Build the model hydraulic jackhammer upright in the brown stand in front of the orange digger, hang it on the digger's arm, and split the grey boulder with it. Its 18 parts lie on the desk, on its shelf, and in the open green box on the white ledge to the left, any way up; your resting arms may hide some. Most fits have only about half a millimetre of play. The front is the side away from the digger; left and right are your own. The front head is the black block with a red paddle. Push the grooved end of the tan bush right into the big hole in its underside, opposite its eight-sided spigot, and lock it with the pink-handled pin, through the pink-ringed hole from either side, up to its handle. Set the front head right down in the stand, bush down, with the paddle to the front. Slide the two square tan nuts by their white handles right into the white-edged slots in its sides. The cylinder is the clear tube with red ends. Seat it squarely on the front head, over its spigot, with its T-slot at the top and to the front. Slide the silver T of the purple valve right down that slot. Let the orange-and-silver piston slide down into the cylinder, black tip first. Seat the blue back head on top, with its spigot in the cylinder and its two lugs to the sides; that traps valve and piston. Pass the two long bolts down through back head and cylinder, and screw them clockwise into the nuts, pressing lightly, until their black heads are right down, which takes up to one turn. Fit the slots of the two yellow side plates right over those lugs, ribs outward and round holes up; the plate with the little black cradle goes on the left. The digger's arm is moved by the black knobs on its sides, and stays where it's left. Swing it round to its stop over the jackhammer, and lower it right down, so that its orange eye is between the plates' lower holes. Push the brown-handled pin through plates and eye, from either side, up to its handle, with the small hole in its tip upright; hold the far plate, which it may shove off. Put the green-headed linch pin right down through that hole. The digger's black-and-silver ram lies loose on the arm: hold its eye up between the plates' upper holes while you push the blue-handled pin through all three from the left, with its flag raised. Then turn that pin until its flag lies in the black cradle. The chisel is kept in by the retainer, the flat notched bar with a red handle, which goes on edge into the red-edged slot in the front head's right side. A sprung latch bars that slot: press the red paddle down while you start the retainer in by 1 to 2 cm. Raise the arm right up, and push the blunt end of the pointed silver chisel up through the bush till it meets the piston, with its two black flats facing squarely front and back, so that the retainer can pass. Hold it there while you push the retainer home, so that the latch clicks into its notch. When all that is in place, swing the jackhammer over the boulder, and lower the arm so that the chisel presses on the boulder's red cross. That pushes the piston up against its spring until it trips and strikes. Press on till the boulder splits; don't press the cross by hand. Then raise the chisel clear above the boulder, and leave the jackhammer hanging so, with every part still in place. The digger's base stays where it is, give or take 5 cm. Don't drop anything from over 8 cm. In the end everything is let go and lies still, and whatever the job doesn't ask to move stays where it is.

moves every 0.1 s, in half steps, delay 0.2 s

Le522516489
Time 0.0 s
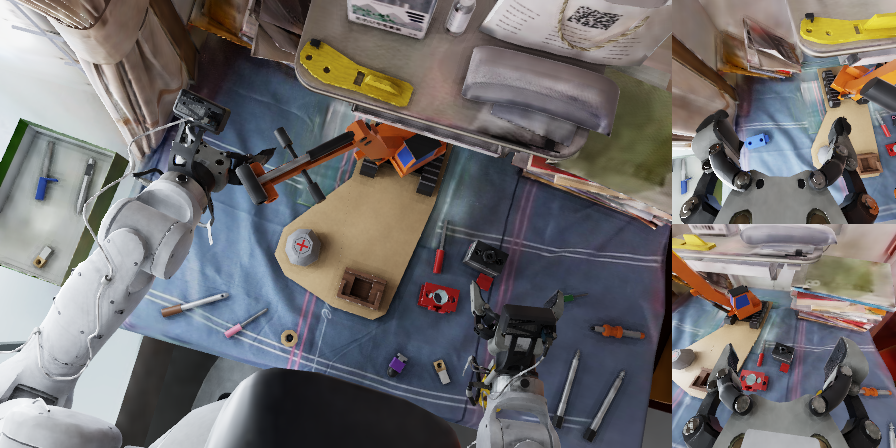C580 R569742269509527596600500490121e561716131 L462733327535555576591500458120e392723221

Le546528476
Le560534472
hold
hold
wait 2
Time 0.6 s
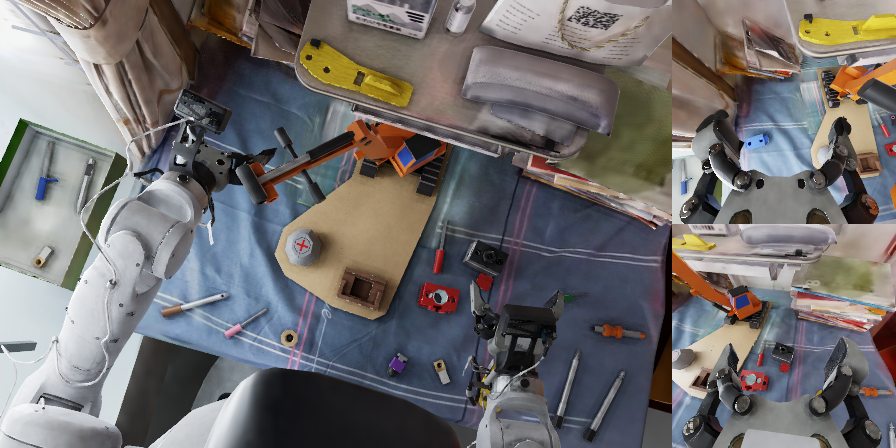C580 R569742269509527596600500490121e561716131 L462733327535555576591500458120e399727217

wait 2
R503482524497496495500 L488522482494508499500
R506466548492492489500 L476542464487516498500
R507446564493490487500 L465552456485518499500
R505460544498494492500 L474534473492510500500
R498460543498494490500 L474536471492510502500
R494460550493492487500 L478544460490518500500
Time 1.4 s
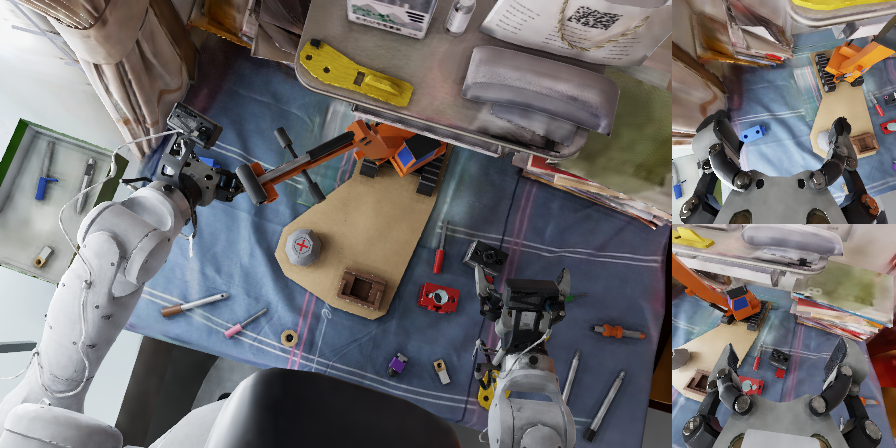C580 R570737277507533594600493495121e567721140 L459740320543560567586495449120e395725211

R494442562495490485500 L468556453486518501500
R496458542498494490500 L476536472490510502500
R485458536498494492500 L490534469495512503500
R471456537494492489500 L503540454497520505500
R466440544495490485500 L503554444493522506500
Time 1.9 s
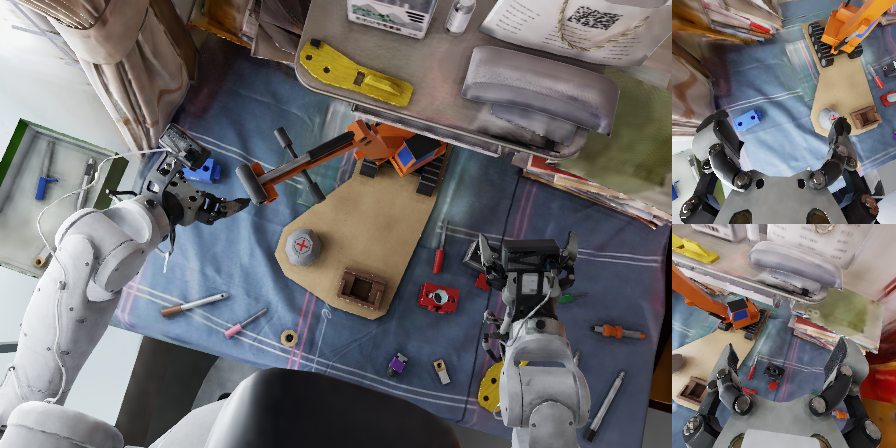C580 R569728288505537593599484501121e575727155 L454749311551565556579491439120e389721205

R475456529498494490500 L503536463495512505500
R473456526498494492500 L517530464501512506500
R461454528494492489500 L536530456506518509500
R454440536495490487500 L544538444504522509500
R469456527500494492500 L531522463503514505500
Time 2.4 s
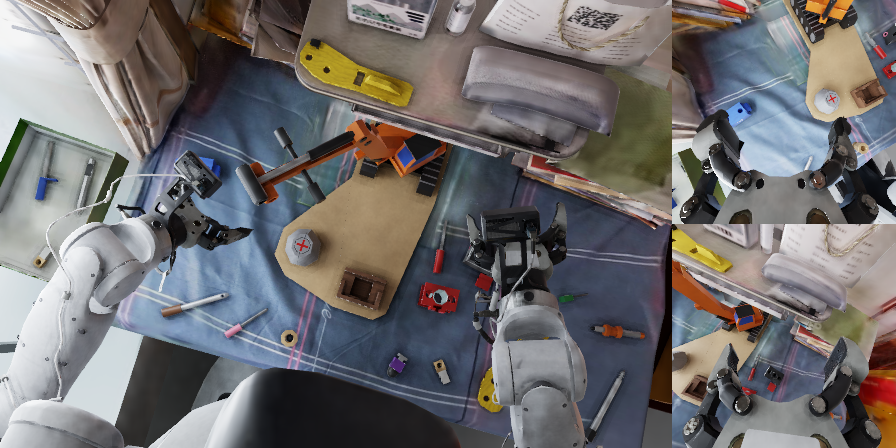C580 R562719295503543590597476508121e580729172 L456758301555568548569495428120e385718200

R469458527500494492500 L527520462502514508500
R461458528494492489500 L530522455504518511500
R454442536495490487500 L538528445502522512500
R471458526498494490500e513476573 L525518462502514508500
R464464522500492488500e513472563 L517516464500514508500
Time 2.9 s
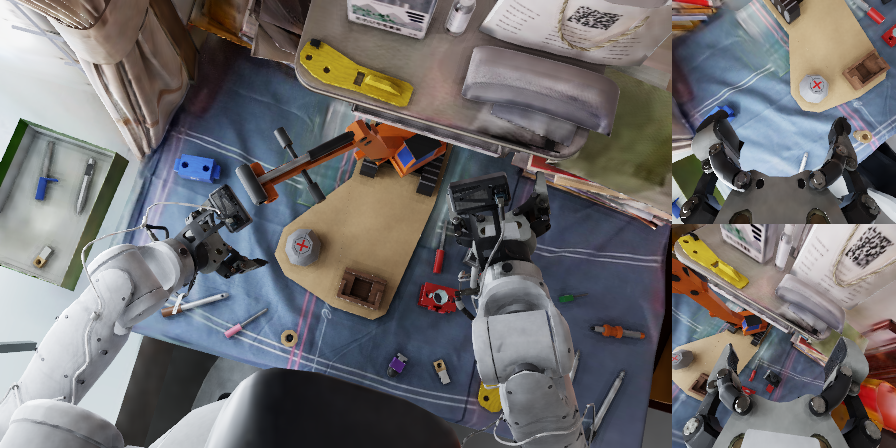C580 R553709302501548588593467516121e581729193 L463765290555572542558504418120e384716198

R451466520498490482500 L513518454496518513500
R440458524500488482500 L514522446495522515500
R431472514505484476500 L507520444494524520500
R427486504511482473500e506480529 L500518439492526522500
R446498497509486482500e513484514 L502508459495518513500
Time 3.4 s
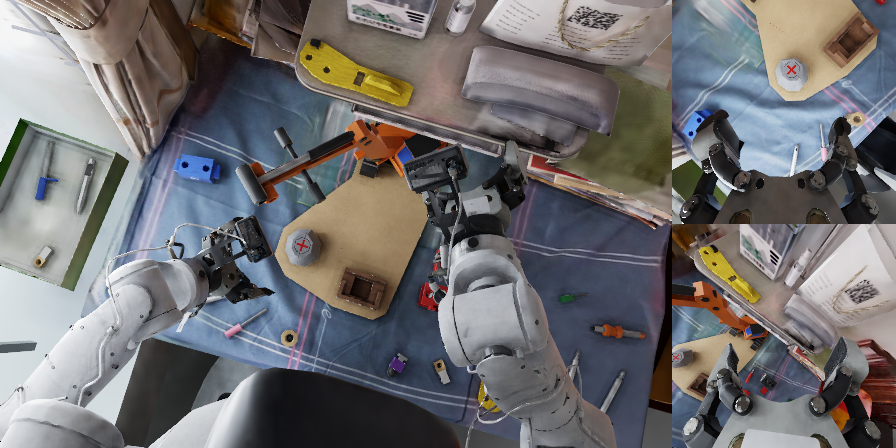C580 R541700307501548588586455524121e581723210 L467771279552579532544508410120e382715199

R453508489510486480500 L498510460493516516481
R443520483515484474500 L491514447490522520481
R454522483511486484500 L498506460493518514487
R457528478511486484485 L496508462493516514475
R450530475516484478485 L492512449489522518477
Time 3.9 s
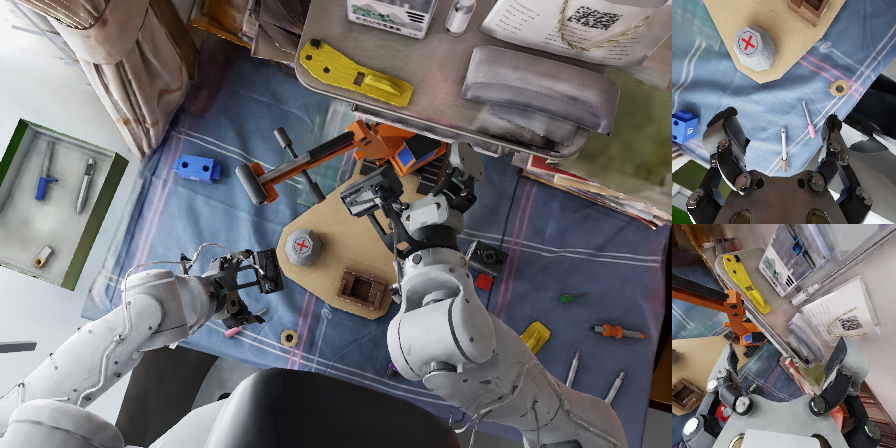C580 R527701305498538592572437528121e582722211 L465775266542589517526507404103e380713203

R454532477509486484490 L496508460493516514485
R459530478511486484482 L496508462493516516474
R450530475518484478484e498514470 L490512449490522520476
R459532478509488484490e493516475 L498508462492518512485e493496534
R457536478507488484483 L504502487498506502500e486488531
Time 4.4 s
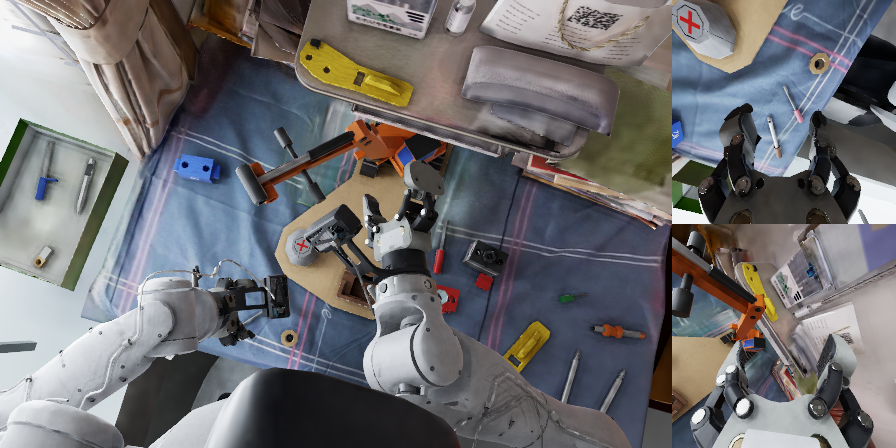C580 R517706301492526596557422525096e584723206 L462778255529596504510502401064e379713206

R448530476516484478484
R457532478509486484490
R463530481509488484483
R462524481513488483484 Le489490525
R459532480511488484490 Le487486529
